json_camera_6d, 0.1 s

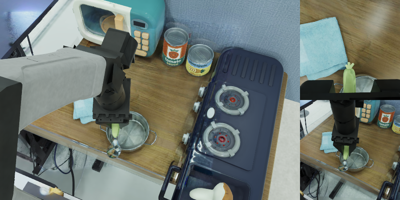R -80 60 631, -1 25 97, 100 2 0, 18. Camera 603, 0 -53 -85
{"arm": {"position": [-0.080, 0.060, 0.631], "rotation": [0.017, -0.967, 0.255, 1.000, 0.018, 0.003], "gripper": 0.018}}

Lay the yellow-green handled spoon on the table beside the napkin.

{"arm": {"position": [-0.101, 0.062, 0.625], "rotation": [0.038, -0.966, 0.255, 0.999, 0.035, -0.018], "gripper": 0.011}}
